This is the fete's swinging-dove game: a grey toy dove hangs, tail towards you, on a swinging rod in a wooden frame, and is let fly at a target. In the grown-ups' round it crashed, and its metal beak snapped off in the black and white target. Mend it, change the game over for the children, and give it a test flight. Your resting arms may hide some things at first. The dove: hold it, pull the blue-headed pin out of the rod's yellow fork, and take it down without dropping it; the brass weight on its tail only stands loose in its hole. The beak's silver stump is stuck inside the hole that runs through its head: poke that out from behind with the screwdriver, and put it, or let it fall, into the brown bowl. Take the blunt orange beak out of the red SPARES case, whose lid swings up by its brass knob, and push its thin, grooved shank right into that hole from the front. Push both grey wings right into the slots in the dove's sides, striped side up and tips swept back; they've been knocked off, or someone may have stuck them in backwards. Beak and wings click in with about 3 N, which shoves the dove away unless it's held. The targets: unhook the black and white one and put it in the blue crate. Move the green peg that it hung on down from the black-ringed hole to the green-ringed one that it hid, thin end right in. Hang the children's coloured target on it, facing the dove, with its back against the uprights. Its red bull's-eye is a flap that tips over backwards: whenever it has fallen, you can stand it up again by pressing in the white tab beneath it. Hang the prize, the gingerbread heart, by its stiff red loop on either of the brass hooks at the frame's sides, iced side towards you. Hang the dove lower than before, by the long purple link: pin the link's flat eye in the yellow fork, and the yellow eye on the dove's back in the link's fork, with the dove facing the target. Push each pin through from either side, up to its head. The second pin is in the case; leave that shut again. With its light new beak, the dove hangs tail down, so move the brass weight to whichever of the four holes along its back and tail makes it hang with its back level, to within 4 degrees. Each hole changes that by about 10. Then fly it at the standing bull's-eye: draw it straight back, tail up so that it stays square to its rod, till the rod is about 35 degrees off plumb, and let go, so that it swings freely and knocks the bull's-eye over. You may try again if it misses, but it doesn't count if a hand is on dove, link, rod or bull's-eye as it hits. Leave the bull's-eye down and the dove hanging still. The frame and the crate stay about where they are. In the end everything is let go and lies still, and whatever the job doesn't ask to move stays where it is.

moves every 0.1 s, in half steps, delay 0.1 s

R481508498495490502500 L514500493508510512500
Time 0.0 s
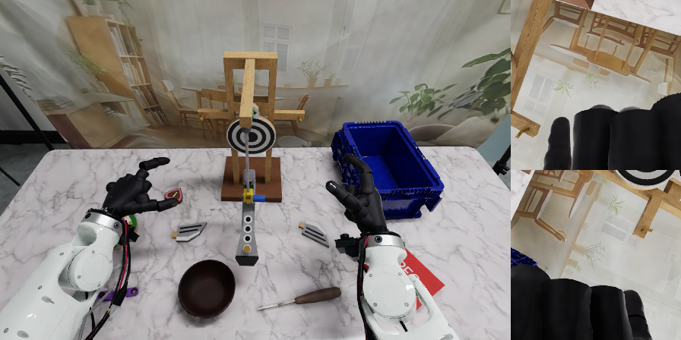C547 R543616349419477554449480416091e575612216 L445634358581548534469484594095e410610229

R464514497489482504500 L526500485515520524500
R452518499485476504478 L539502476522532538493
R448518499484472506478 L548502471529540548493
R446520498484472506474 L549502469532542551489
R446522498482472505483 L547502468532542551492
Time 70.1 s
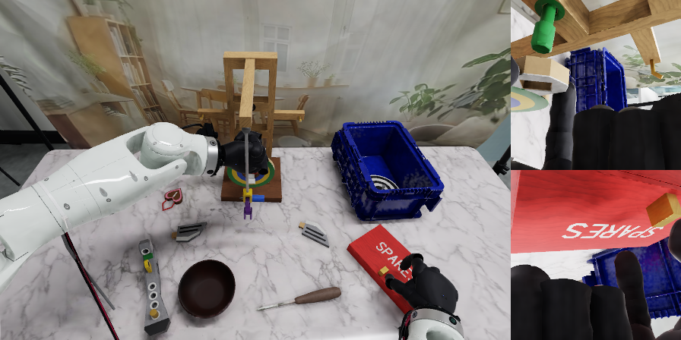C547 R584660317460564565415500447031e590598198 L497619379501551586600499500037e409579285

L502500514
L502500514
L502500514
L502500514
L501500512
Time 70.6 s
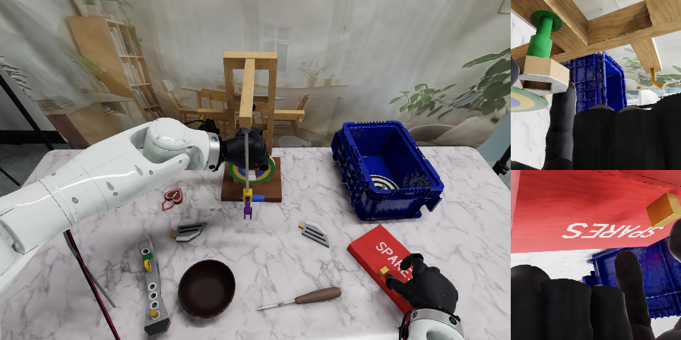C547 R584660317460564565415500447031e590598198 L498619383501551586600499500037e412578286

L501500512
L501498513
L500498511
L500498511
L501500513
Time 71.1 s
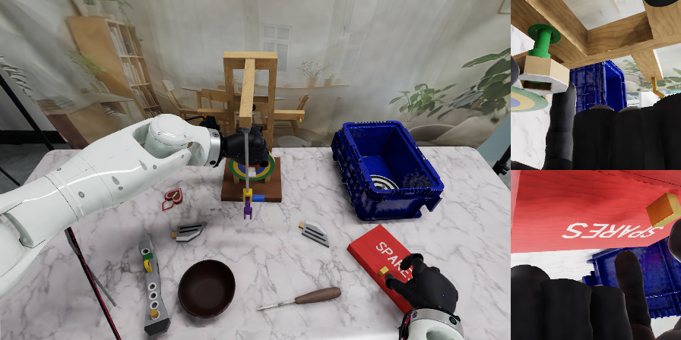C547 R584660317460564565415500447031e590598198 L498619385501551586600499500037e414578288

L501500512
L501500512
L501500513
L500500511
L500500511
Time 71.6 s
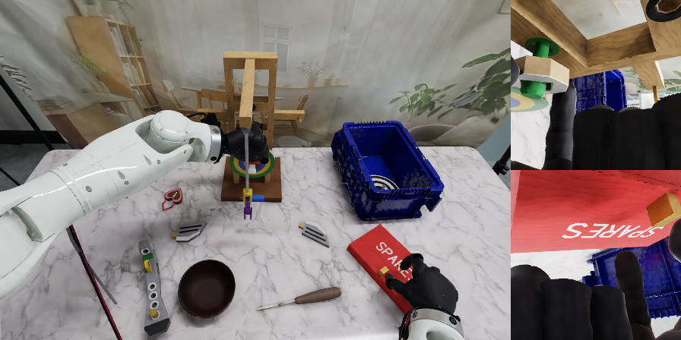C547 R584660317460564565415500447031e590598198 L498619388501551586600499500037e417577289

L502500514
L501498512
L500498511
L501500513
L501500513
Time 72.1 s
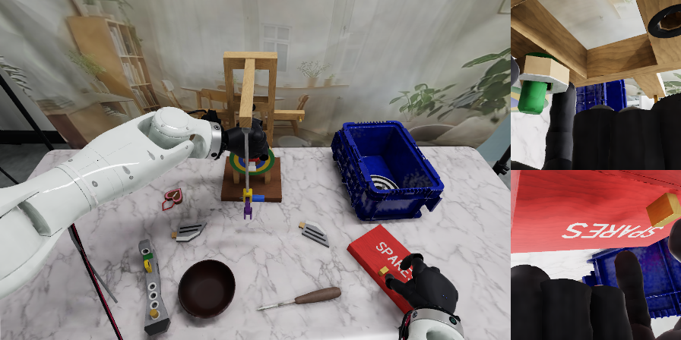C547 R584660317460564565415500447031e590598198 L498619391501551586600499500037e419576291

L501500512
L501498507
L500500500
hold
hold
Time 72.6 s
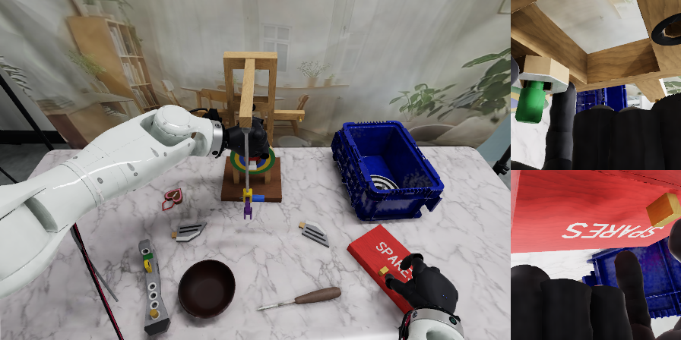C547 R584660317460564565415500447031e590598198 L499619392501551586600499499037e421576292

hold
hold
L499504502
L499508502
L499508502
L497506501
